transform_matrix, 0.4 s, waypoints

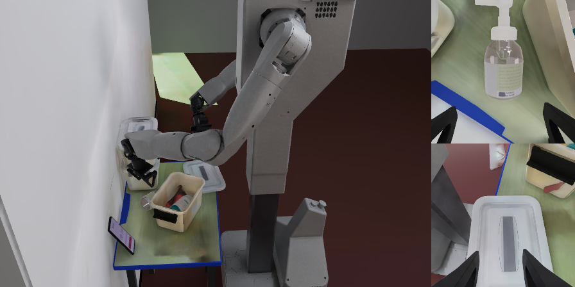R 272 -184 136, -13 78 -61, 98 17 1, 42. L 535 66 125, -18 -5 -98, -66 74 8, 83. Base. Camera 324 1586 1351, -5 -82 -56, -100 6 0
right matrix: -0.112 0.985 -0.132 0.272 0.601 0.173 0.780 -0.184 0.791 0.008 -0.612 0.136; gripper: 0.042
left matrix: -0.726 -0.665 -0.176 0.535 -0.668 0.743 -0.049 0.066 0.163 0.081 -0.983 0.125; gripper: 0.083
base: 0.000 0.000 0.000

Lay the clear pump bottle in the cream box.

left matrix: -0.727 -0.665 -0.172 0.526 -0.668 0.743 -0.051 0.071 0.161 0.078 -0.984 0.051; gripper: 0.084
